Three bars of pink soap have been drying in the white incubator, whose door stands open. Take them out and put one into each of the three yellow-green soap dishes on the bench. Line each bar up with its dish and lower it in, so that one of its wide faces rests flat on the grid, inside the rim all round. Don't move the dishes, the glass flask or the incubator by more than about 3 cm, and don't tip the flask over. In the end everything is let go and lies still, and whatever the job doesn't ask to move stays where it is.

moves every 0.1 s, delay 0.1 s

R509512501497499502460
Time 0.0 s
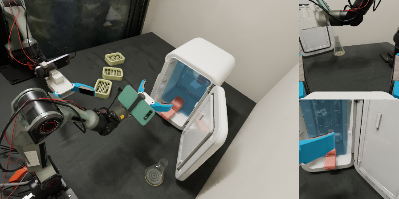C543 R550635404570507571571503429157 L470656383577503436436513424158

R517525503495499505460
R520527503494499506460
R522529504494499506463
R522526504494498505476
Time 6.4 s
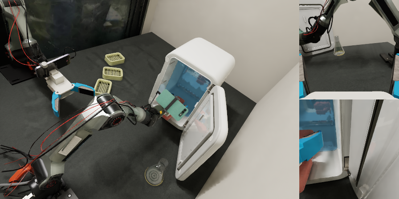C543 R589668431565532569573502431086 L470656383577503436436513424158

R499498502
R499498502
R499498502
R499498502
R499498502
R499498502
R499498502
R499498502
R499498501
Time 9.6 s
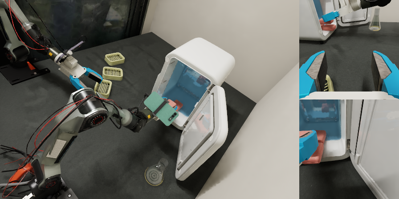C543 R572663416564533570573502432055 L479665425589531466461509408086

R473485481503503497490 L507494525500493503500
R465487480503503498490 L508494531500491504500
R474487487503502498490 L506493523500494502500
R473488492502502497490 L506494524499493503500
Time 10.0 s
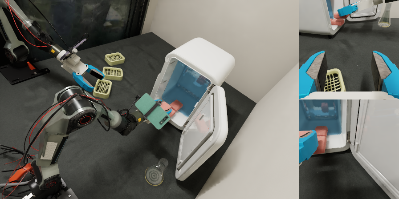C543 R563662409566533567571502429055 L480666433589537473467509406086

R467488493502503497490 L506494527499493503500
R462489490502505498490 L507494532500491504500
R473489493503504498490 L505493522500494502500
R473490494503504498490 L504493523500494503500
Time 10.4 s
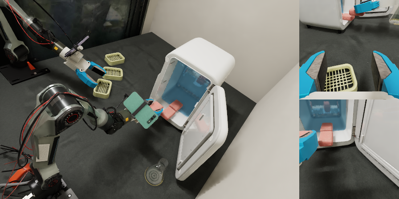C543 R552662407568534565569502427055 L481667442589542480475507403086

R469490495503505497490 L505493529500492504500
R466491495502506498490 L506493533499491505500
R466494499502506498490 L505494537500490505500
R467495502502507498490 L504494541499489506500
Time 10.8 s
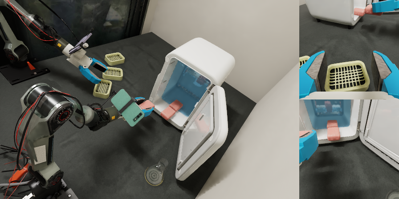C543 R540662407571533563566502425055 L482667452587547488483507402086

R476494502502506498490 L503494534500491505500
R481497510502508498490 L503494532499491505500
R482501520501508498490 L503495533498490505500
R484501525501509498490 L503496533499491506500
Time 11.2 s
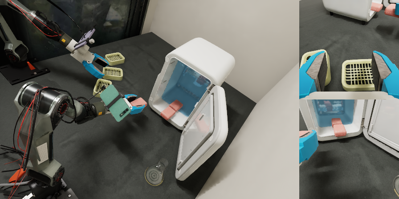C543 R531663410575532558560502420055 L482667463585553498494506400086

R489501531501508499490 L502498533498491506500
R495501535501507499490 L501499533498491507500
R500502537501507499490 L501499533498490507500
R501500525501505498490 L501499522499493505500
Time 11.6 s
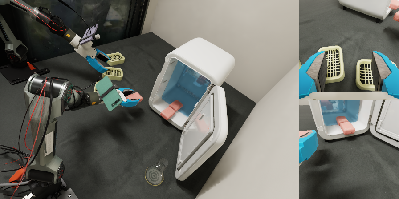C543 R526666422579533552554502416055 L483667475580559506504505400086

R502500526501505498490 L501499523498493505500
R505500531501505498490 L501499528499492505500
R506501539501505498490 L501499534499491506500
R505502541500505499490 L501499536498490507500
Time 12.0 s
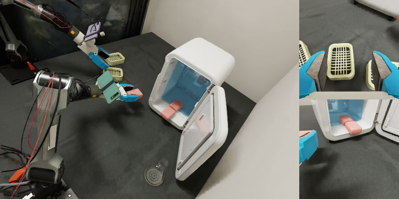C543 R527668433582532547549503413055 L483667483576564512512504401086

R505503541500505499490 L501499538497489508500
R504502536500504499490 L501499534497490507500
R504503537500504499490 L500500536497490507500
R505503538500504499490 L500500540497489508500
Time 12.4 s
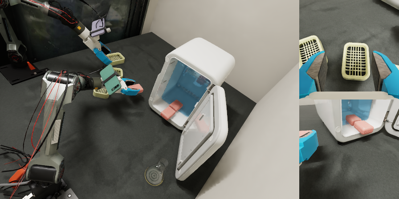C543 R528672447585533542544503410055 L483667495569570519523504403086

R504500531500503498490 L499500533497490507500
R503500531500503498490 L499499519498494504500
R504501532500504498490 L499499507499497502500
R503498525500503499490 L499499502
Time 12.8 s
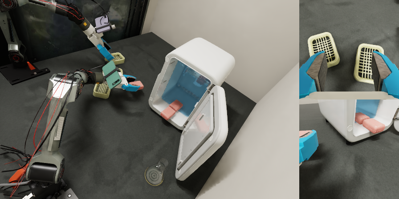C543 R529675459586533539540503408055 L483668505562575523532503405086

R502505518 L500498501
R502508514500501498490 L500497500
R503510514500501498490 L500497500
R502507511 L501497500
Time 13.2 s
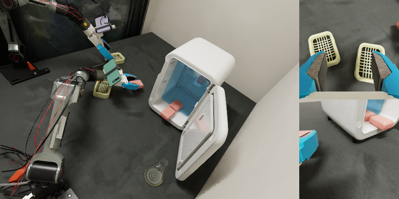C543 R529680465587533536537503407055 L482668505561575524533503406086

R501504507 L501497500
R501501505 L501497500
R501499504 L501497500
R501498504 L501497500
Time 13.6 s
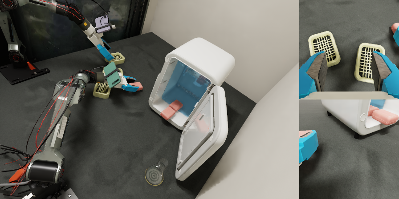C543 R530685466587534535536501407055 L482668505561575524533503406086

R501498504 L501497500
R500497505503500498490 L500498500
R500499505
R500499505
